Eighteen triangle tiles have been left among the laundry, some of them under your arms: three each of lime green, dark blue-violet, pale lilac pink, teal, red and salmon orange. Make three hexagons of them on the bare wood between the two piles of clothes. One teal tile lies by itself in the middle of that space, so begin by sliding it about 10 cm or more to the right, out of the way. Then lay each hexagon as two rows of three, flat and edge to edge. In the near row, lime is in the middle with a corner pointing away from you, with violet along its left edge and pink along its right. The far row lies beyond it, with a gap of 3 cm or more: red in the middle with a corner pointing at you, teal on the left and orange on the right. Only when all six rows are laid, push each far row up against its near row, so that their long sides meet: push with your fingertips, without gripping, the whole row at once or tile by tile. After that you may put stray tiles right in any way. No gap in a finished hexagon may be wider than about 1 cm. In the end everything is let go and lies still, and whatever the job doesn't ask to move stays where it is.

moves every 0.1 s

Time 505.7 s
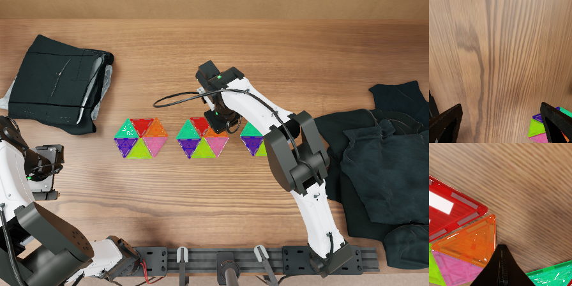C571 R507723341501600498584500553003 L400698295501600500495500600084

R500499503
R500499503
R500499503
R500499503
R498494506501501501500
R495488510503501503500
R496480510503501503500
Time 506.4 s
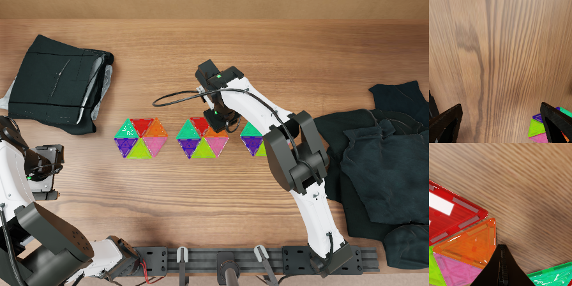C571 R506723342501600499585500553003 L400698295501600500495500600084

R498471508503500502500
R503467505501500501500
R508465503500500500500
R507471505
R504477508503500502500
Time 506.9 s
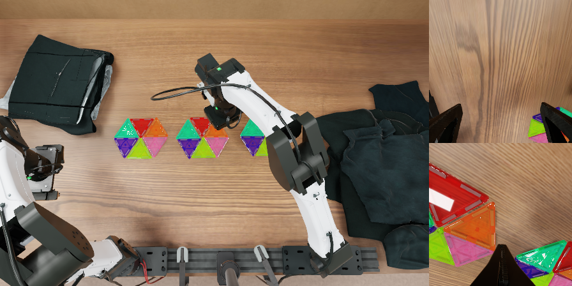C571 R508717341503600495585500553003 L400698295501600500495500600084

R502481509503500503500
R501482508503500503500
R501483508503500503500
R502484506503500502500
R501486506503499502500
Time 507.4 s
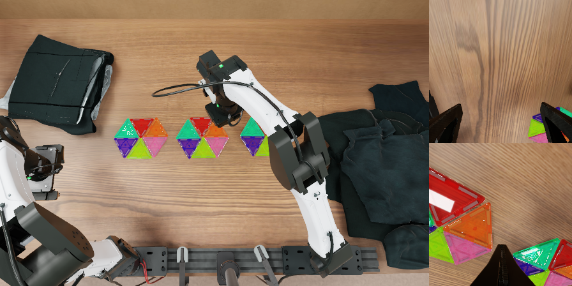C571 R508715342503600496585500552003 L400698295501600500495500600084

R500487504503499502500
R499488503502499502500
R499489502
R499492501
R499496500
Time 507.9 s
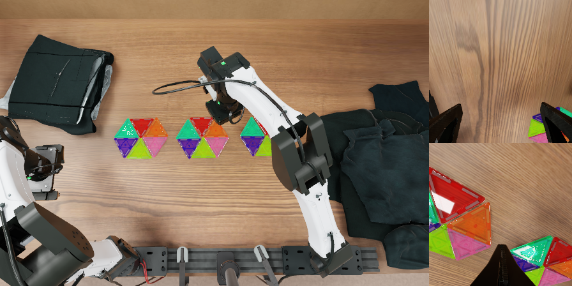C571 R508712343501600498585500553003 L400698295501600500495500600084

R500500500
R500502499
R500502499
R500502499
R500502499
R500502499
R500502499
R500502499
R500502499
R500502499
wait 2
R500502499
R512485489500504500540
R524469478500508500540
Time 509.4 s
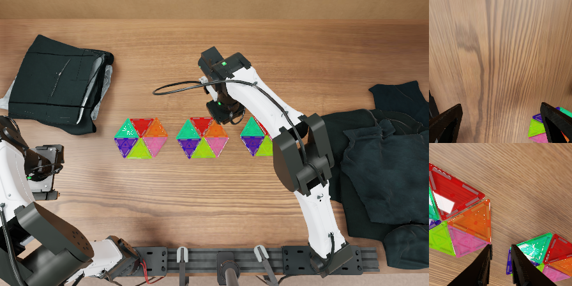C571 R510711341502600497585500552033 L400698295501600500495500600084

R533467472501510500540
R535473473502511501540
R536487471500511500531
R525500479499508499512
R525503479499508499500
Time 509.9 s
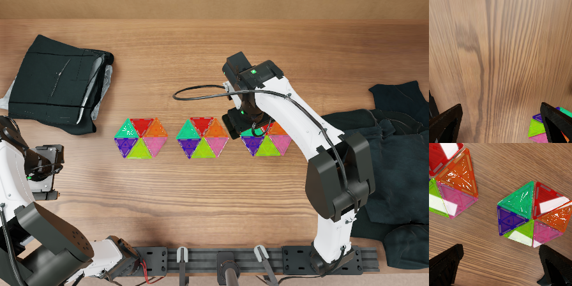C571 R523701330501600499590500543085 L400698295501600500495500600084

R527502477500508500500
R534499472499509500500
R524497481500507500500
R522498481500507500500
R525501476500507500500
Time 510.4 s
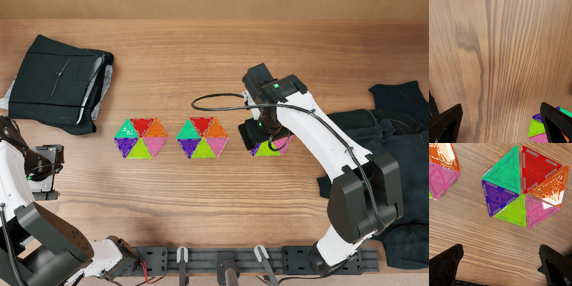C571 R533699321501600499594500535085 L400698295501600500495500600084

R533501471499509500500
R524500480500507500500
R523500481500507500500
R526503476499507499500
R532502471499509499500
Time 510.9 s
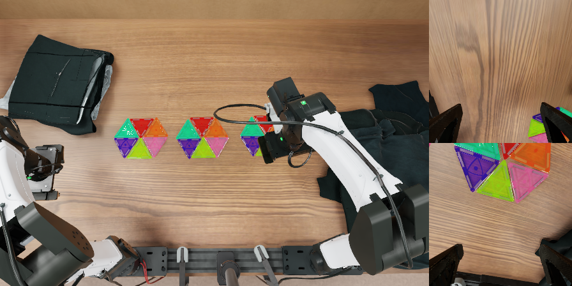C571 R545698312501600499597500526085 L400698295501600500495500600084

R523501479500507500500
R523500479499506500500
R527501474497506499500
R532499470497507499500
R523500476498504499500
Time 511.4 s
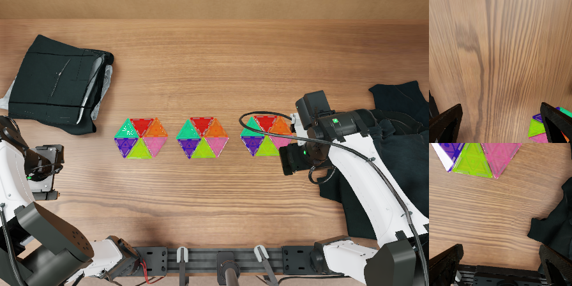C571 R556695303500600501599500515085 L400698295501600500495500600084

R520504479498504499500
R520509479497503499500
R521510477496504499500
R518509480497503499500
R514508483497502499500
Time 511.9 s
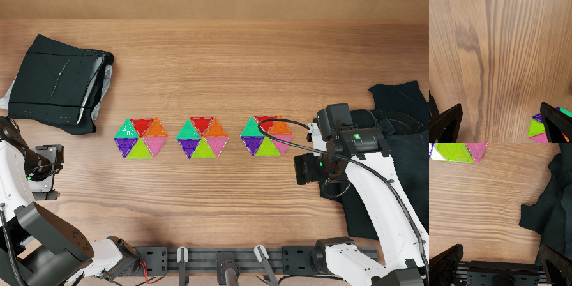C571 R563695297500600502600500508085 L400698295501600500495500600084

R510508486496501499500
R508509488496501500500
R508510488496502500500
R508510488497503500500
R507509488497503500500
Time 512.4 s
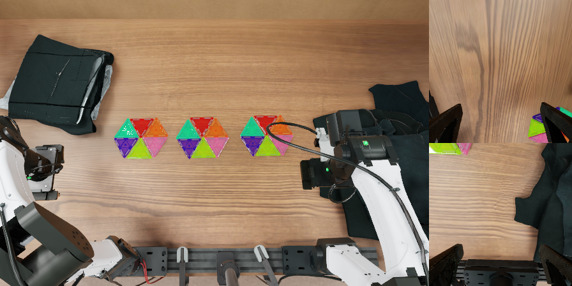C571 R566696294500600502600500503085 L400698295501600500495500600084

R507509489497503500500
R506509490497502500500
R504509491497501500500
R501508493497500500500
R501507494497500500500
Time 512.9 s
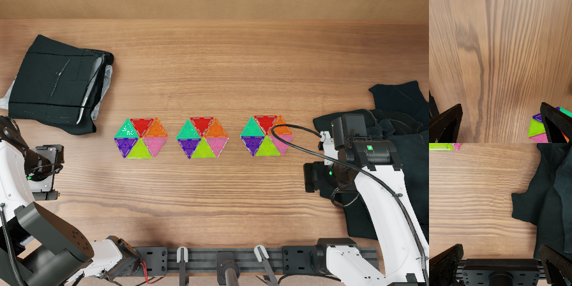C571 R568697292500600502600500501085 L400698295501600500495500600084

R500507495497500500500
R500507495497500500500
R500507495497500500500
R500505496
R500503498
R500502499
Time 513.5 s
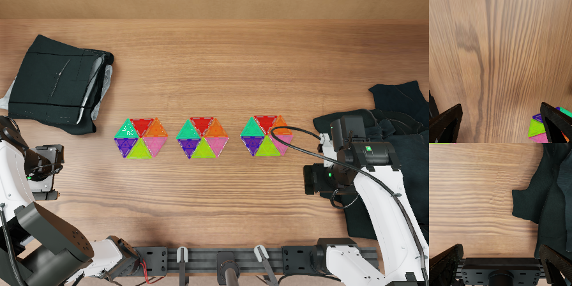C571 R568698291500600500600500501085 L400698295501600500495500600084

hold
hold
hold
hold
hold
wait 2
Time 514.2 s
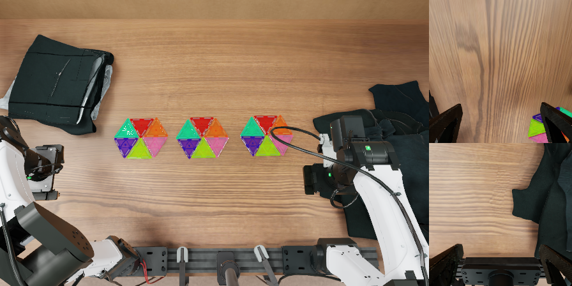C571 R568698291500600499600500501085 L400698295501600500495500600084

hold
hold
hold
hold
hold
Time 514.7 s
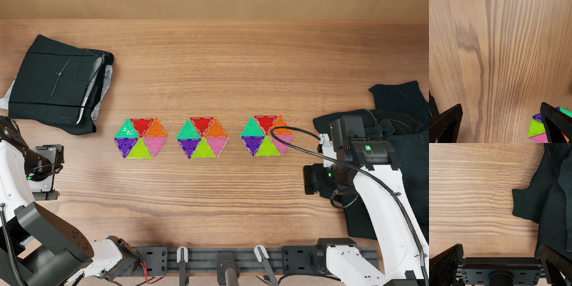C571 R568698291500600499600500501085 L400698295501600500495500600084

hold
hold
hold
hold
hold
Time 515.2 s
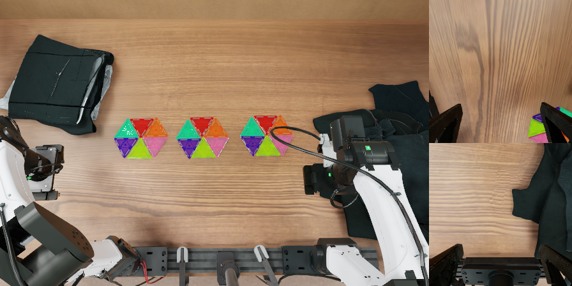C571 R568698291500600499600500501085 L400698295501600500495500600084

done
